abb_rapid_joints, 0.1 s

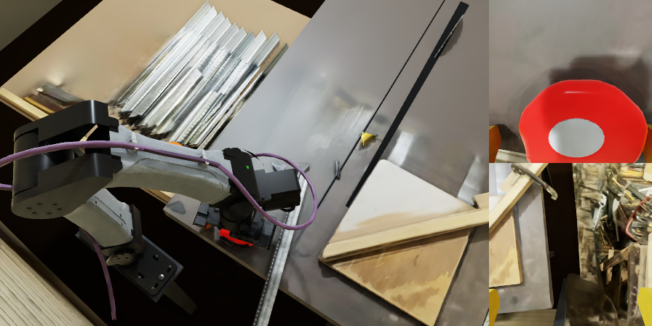R joints -14 77 97 -83 -5 -11, 275 -361 311, 47 -2 -88, -2 -100 2, 93. L joints -42 86 41 -47 0 -60, 155 167 16, -3 2 -100, 31 -95 -2, 93. Camera -15 14 817, 33 25 -91, 59 -80 -1
T_ROB_R: MoveAbsJ [-13.6,76.8,97.4,-82.7,-5.2,-11.2], vmax, fine, tool0;
T_ROB_R: g_MoveTo 93.0;
T_ROB_L: MoveAbsJ [-42.2,86.3,41.2,-46.7,0.3,-60.2], vmax, fine, tool0;
T_ROB_L: g_MoveTo 93.0;

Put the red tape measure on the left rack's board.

T_ROB_L: MoveAbsJ [-42.0,87.8,40.7,-43.7,0.4,-60.0], vmax, fine, tool0;
